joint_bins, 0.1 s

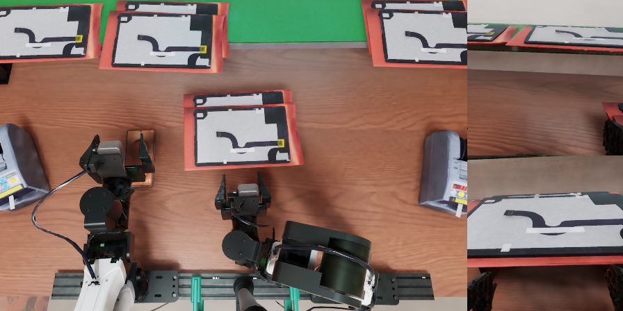R joints 74 114 24 75 68 13, 242 9 111, 99 8 -9, 8 -100 3, 79. L joints 3 45 6 35 1 -1, 302 274 205, 99 5 -8, 5 -100 0, 92. Camera 24 29 910, 33 0 -94, 1 -100 0

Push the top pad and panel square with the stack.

128 128 128 128 128 128 213 128 128 128 128 128 128 246
